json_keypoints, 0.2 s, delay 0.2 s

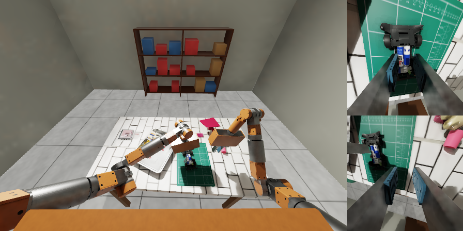R 447 -254 140, 1 20 -98, 10 -97 -20, 24. L 473 -96 62, 4 -23 -97, 14 -96 23, 22. Base. Camera 58 0 753, 75 0 -66, 0 -100 0
{"right": {"points": [446.1, -278.4, 257.9, 444.8, -232.7, 144.9, 449.2, -275.1, 136.0]}, "left": {"points": [467.8, -68.6, 179.2, 475.9, -116.4, 67.4, 469.8, -75.6, 57.6]}, "base": [0.0, 0.0, 0.000]}

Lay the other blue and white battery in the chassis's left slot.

{"right": {"points": [446.2, -278.5, 258.0, 445.0, -233.4, 144.8, 449.3, -274.7, 136.3]}, "left": {"points": [465.6, -55.2, 199.2, 472.7, -102.4, 87.1, 466.8, -62.1, 77.6]}}
